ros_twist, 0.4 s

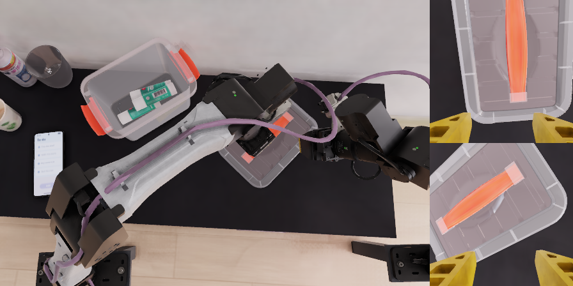R 274 -125 94, 31 37 -88, 23 -92 -31, 47. L 290 21 115, 11 -21 -97, -76 -65 5, 48. Camera 109 102 771, 23 -1 -97, -2 -100 0

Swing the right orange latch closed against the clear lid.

right_twist: {linear: {x: -0.017, y: -0.087, z: 0.040}, angular: {x: 0.02, y: -0.39, z: 0.37}}
right_gripper: {position: 0.048}
left_twist: {linear: {x: 0.000, y: -0.067, z: -0.059}, angular: {x: 0.02, y: -0.02, z: 0.05}}
left_gripper: {position: 0.048}
